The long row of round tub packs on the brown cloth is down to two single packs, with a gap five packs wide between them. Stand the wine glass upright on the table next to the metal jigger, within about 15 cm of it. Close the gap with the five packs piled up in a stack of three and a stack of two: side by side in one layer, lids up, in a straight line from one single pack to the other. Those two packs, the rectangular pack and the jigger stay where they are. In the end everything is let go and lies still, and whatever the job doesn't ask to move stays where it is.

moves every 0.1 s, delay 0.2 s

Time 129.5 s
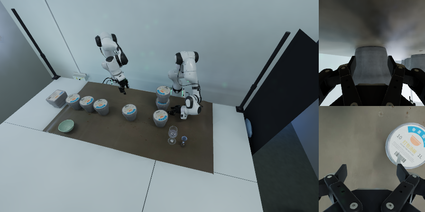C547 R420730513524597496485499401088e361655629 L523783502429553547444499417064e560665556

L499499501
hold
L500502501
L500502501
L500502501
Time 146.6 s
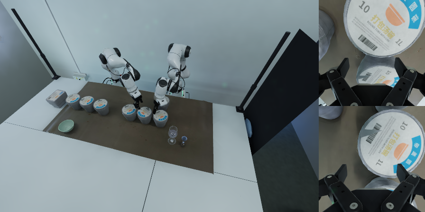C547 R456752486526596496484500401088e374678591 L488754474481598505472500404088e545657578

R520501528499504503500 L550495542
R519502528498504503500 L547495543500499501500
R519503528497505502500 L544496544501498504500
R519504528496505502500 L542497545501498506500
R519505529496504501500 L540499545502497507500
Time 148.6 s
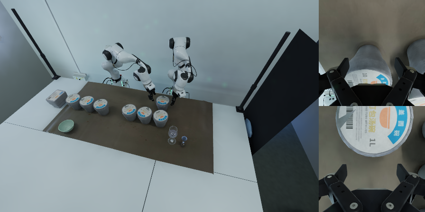C547 R485757518529596498483503402088e381672602 L528759504476597507475501403088e549656613

R496498497496503502500 L499493512500498505500
R494498495496503502500 L498493511500498505500
R494498495496503502500 L498493510500499504500
R494498494497503502500 L498493510500499504500
R494498494497503502500 L498492510500499504500
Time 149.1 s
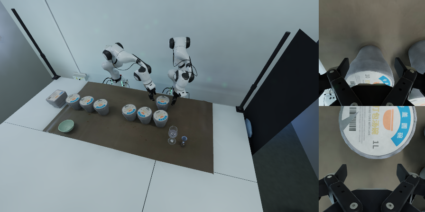C547 R486757520530596498483503401088e381672602 L529759505475597507476501403088e549657615

R494498495497503502500 L499493509499499503500
R495499496497502502500 L499495506
R496500497 L499497504
R498500499 L499500502
R499501499
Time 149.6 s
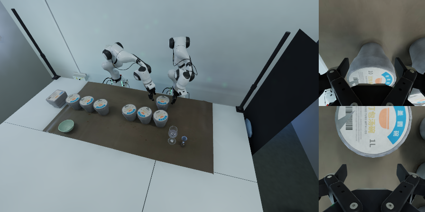C547 R485757518528596494480500402088e381671603 L529757508472596507476500403088e549657618

L500502498
L499501497
L499501497
L499501497
L499501497
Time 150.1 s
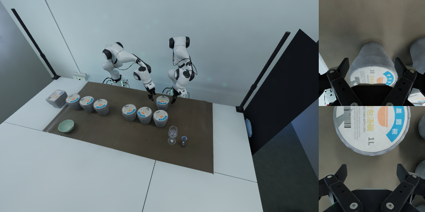C547 R485757518527596493480499402088e381671603 L529757509472596506477499403088e549658619

L499501497
L499501497
L499501497
R502507500 L498508498
R504513500 L496514498
R506524499 L492525499
R509534499 L489535500
R512539497 L487540502
R514541496 L486540503
R516537495 L485536503
R517533494 L485532503
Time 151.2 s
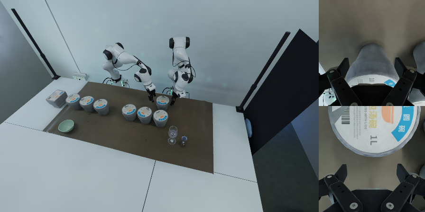C547 R485765519527596493480498402088e382672602 L526765509472596507477500403088e549657616

R520524493 L483524503
R523516491 L481517504
R524508489 L481510503
R525504488 L482505503
R520501489 L487501502
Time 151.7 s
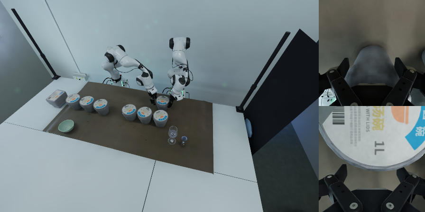C547 R489774519527596493481498402088e385676599 L521774511472596507476500403088e549656611

R515499491 L490499502
R514494493 L491494502
R513490495 L491490501
R512484496 L492482501
R512478497 L492474501
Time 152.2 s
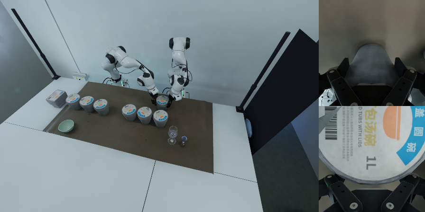C547 R492774517526596492480498402088e387679597 L519775511472596507475500403088e549656611

R512471497 L493466502
R512464498 L495460503
R512467500 L497464504
R512473501501500497500 L498470506
R513482503502500497500 L498479507
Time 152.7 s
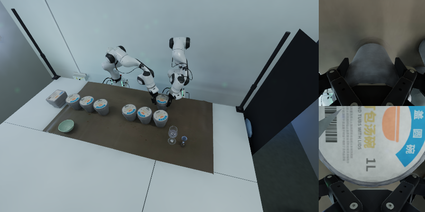C547 R492768516525596492480498402088e387678598 L518769510470595507476499403088e549656613

R513489503502500497500 L499486507
R513492503503500497500 L499489507
R513493503502500497500 L499490506
R513493503502500497500 L499490506
R513493503502500497500 L499490506
R513493502502500497500 L498490506
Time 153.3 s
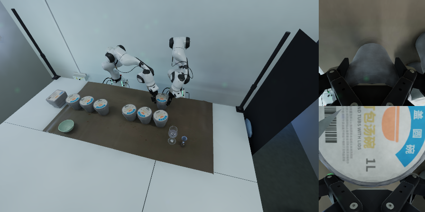C547 R491764516525596492480497402088e387677599 L518765510470595506476499403088e549657616

R511494501502500497500 L497492504
R510497500502500497500 L496495503
R509499500502500497500 L495498502
R509500500502500497500 L494499502
R509501500502500497500 L494500502
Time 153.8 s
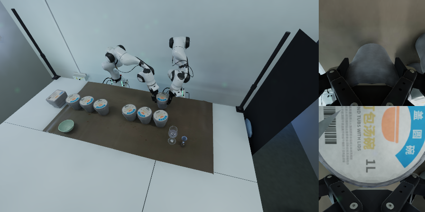C547 R492762517525596492480497402088e387677599 L519763511473596506477500403088e549657618

R509501499502500497500 L494500502
R509501499501500497500 L494499502
R509501499501500497500 L495499502
R509501499501500497500 L495499502
R509501499501500497500 L495499502
R509501499501500497500 L494499502
R509501499501500497500 L495499502
R503497499 L489495501
R497492499501501498500 L483491501500501500500
R486484499502502499500 L471483500500503498500
R477477500501503500500 L461477500499504497500
R469471501501503500500 L453472500499504497500
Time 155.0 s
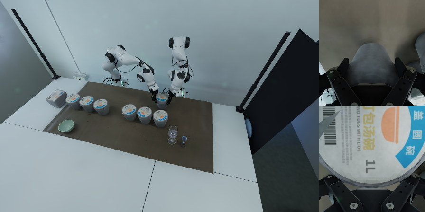C547 R492761516525597493479498402088e386676599 L518762510473596506477500403088e549658619

R465469502500504499500 L449471501500505497500
R464469503500503499500 L447472503500505497500
R464471503499503499500 L446474503501505497500
R463473501499503499500 L444477502501505498500
R463475500499503498500 L443478501502506498500
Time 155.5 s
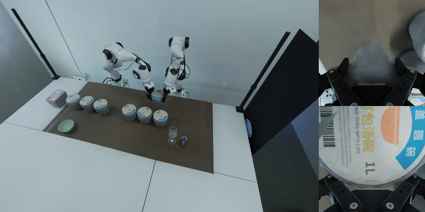C547 R479752516521598494475500403088e380670604 L506751509478597504474498404088e549658619

R462477498499503498500 L442481500503506499500
R461478496499503498500 L440483498503506499500
R460479494499503498500 L438485497504506500500
R459480493498503498500 L437486496504506500500
R459481492498502497500 L435488496505506501500
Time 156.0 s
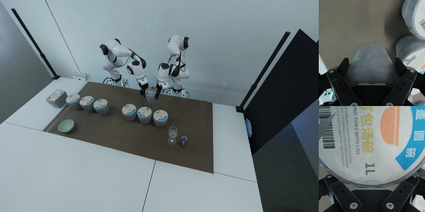C547 R464742517519598495472500404088e374664611 L491741508482598501471496404088e548657618

R458482492498502497500 L434489495505506501500
R457483491497502497500 L433490495505506502500
R456484490497502497500 L432491494505506502500
R456485489497502496500 L432493493506505503500
R455487489497502496500 L431495493506505504500
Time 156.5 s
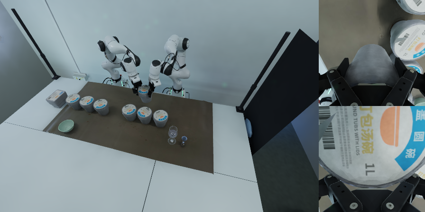C547 R448735515518598495469501405088e368660618 L475734506484599501469496405088e546656609

R455489487497501496500 L430497492506505504500
R454491487497501496500 L430498492506504504500
R454492486497501495500 L430500492506504504500
R454493486497501495500 L430501491506504505500
R454495486497500496500 L430503491506504505500
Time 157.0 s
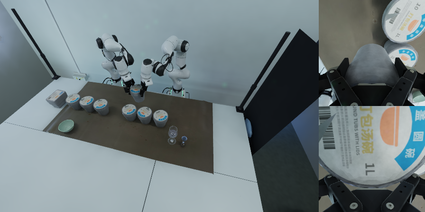C547 R431730512519598494468501405088e364657624 L458729503483598502468496405088e543655597

R453495485497500496500 L430504490506503505500
R453497485497500496500 L430506490506502505500
R453499484497500496500 L430508489506502505500
R454501484498499496500 L430510488505502505500
R454503484498499497500 L430512488505502505500
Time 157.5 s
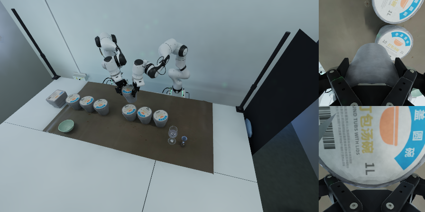C547 R413729508521597494470501405088e361656627 L440727499481598503468497405088e539657582

R455506483498498497500 L431515487505501505500
R456508482498498497500 L432517486505500505500
R458512481498497497500 L434521486505499504500
R459516480498497497500 L436524485505499504500
R463522479499497497500 L440529484505499504500
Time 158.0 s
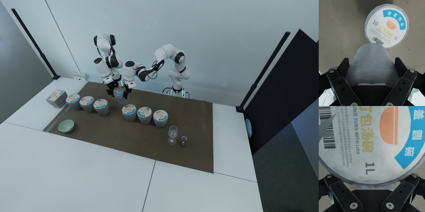C547 R395730503522597494472500404088e358656626 L422729496479598503471497404088e532663568

R466526479499497497500 L442534483504499504500
R471533480499497497500 L448540483504499504500
R476537480499497497500 L453544483503499504500
R484541483498498497500 L461548485503500504500
R490543486498499497500 L467550487502500504500
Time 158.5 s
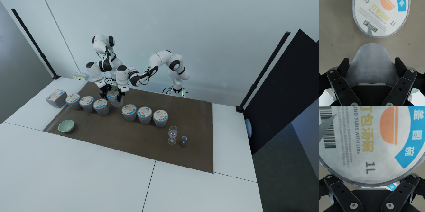C547 R380737499522598495477501403088e356657622 L407736493479598504475499403088e522672557

R496543489498500497500 L473550489502501505500
R500542492498500497500 L477549491501501505500
R503540494497500497500 L480547493500501505500
R504539495497500497500 L482547495500501505500
R505536497498500497500 L484544496500501505500
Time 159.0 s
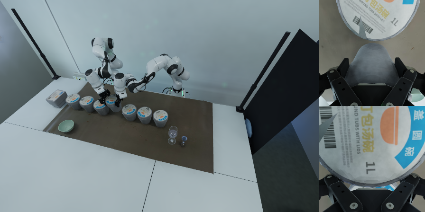C547 R375751496522598496478501402088e355659616 L402750490480598506476501403088e517678552

R505534498498500497500 L485542496500502505500
R506531497498500497500 L486540496500502505500
R506529497498500497500 L486538496499502505500
R506526497 L487535495499502505500
R506524497 L487533495499502505500
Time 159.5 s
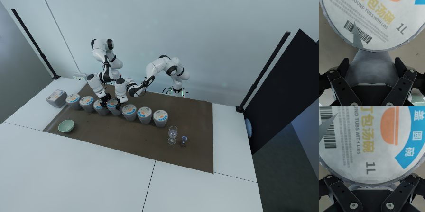C547 R374763496522597496478501402088e355660613 L401762490479598507476502403088e516680550

R506521497 L488530495499502505500
R506519498 L488529495499502505500
R505517498 L488527495499502505500
R505516498 L488525495499502505500
R502512499 L491521495499502504500
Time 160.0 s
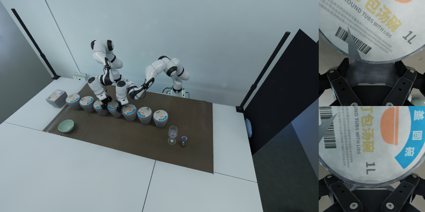C547 R374770496523597496478501402088e354662610 L401768490479598507477501403088e516682549

R500509499 L494518494499503504500
R498506500 L496516493499503504500
R496505500 L497515493499503504500
R495505500 L498515492499503504500
R495505500 L498515493499503504500
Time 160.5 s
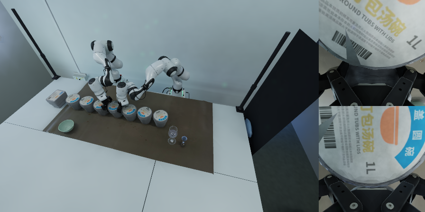C547 R374772496523597496478501402088e354662610 L401770490479597507477502403088e516682548

R495505500 L498515493499503504500
R496505500 L498515493499503504500
R496505500 L498514493499503504500
R496504501 L499514493499503504500
R497503501 L499513493500502504500
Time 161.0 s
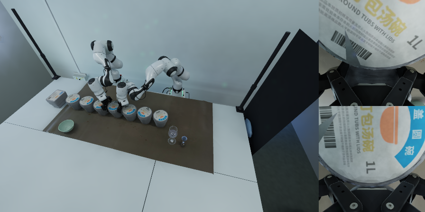C547 R374772496524597495478500402088e354662610 L401771490478597506477501403088e516682548

R497501502 L499510494
R497501502 L499506496
R497501503 L499503498
R498501503
R498501503
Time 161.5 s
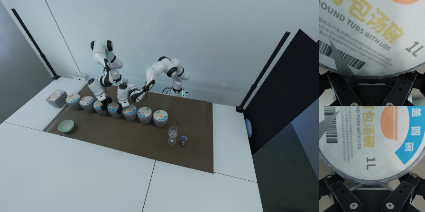C547 R373773495525597493478499403088e354662610 L401774489475597506474499403088e516682547

R498501503
R498501503
R498501503
R498501503
R498501503
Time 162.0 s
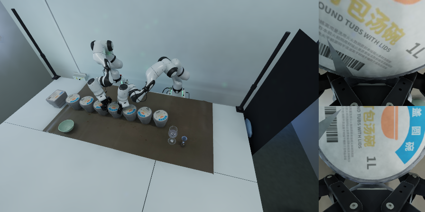C547 R373773495525597493478499402088e354662610 L401774489475596507475500403088e516683547

R495498504 L504496498
R491494505 L508493497
R490487505 L509487496
R489481505 L511480497
R490472505 L512472497
R491465504 L513463498
R493457503 L514454500
R495452503 L513449501499500497500
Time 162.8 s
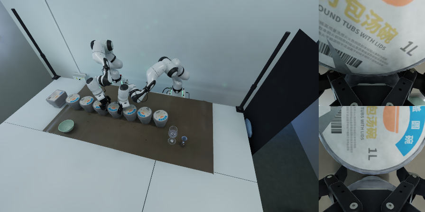C547 R370770496525597494478500402088e354661611 L401772488473596507475500403088e518682547

R496448503 L513446502499500497500
R496447503 L512446503499500497500
R496448502 L511447503
R496450502 L510449503
R496458501501502503500 L510456503
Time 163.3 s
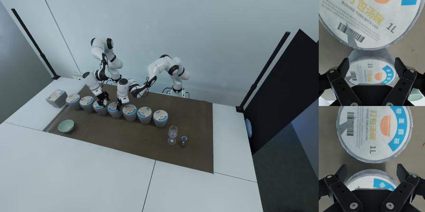C547 R370755497526596494479499402088e353659616 L403756487473596507475500403088e519678550

R496465501501502503500 L509463503
R496477501501502504500 L508475503
R495486501501502504500 L508484503
R495492502501502504500 L508490504500499497500
R495494502501502503500 L508492504500499497500
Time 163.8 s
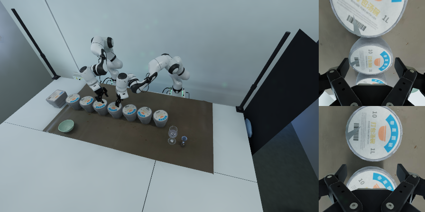C547 R370743496527596494480499402088e354658620 L403744487473596507474499403088e520677551

R495494502501502503500 L507492504500499497500
R495494502501502503500 L506492503
R496494502501502503500 L505493502
R498495502 L504496501
R500496501 L503499500
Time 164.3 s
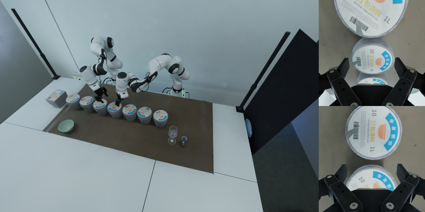C547 R369742497526597494479499402088e354658620 L404743487474596508474500404088e520676552

R501498501 L501501500
L501503500
L500503500
R502502500 L500503500
R501502500 L500502500
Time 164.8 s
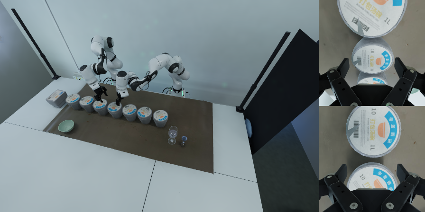C547 R368741497524597494478499402088e354658620 L405741487475597507475500403088e520676553

L500502500
L500502500
L500502500
hold
hold
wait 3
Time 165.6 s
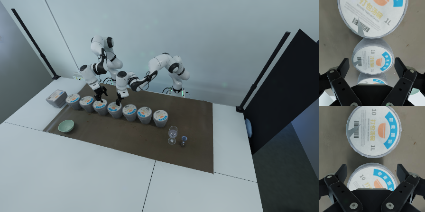C547 R369741497524597494478499402088e354658620 L405742488475597507475500403088e520676553

hold
hold
hold
hold
hold
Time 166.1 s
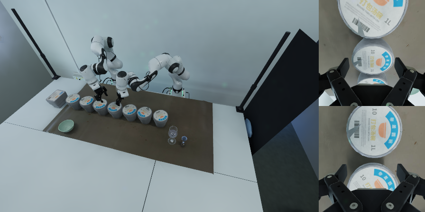C547 R369741497524597494478500402088e354658620 L405742488475597507475500403088e520676553

hold
hold
hold
hold
hold
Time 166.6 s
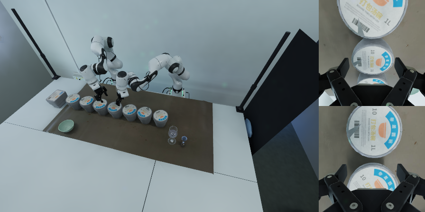C547 R369741497524597494478500402088e354658620 L405742487475597507475500403088e520676553

done
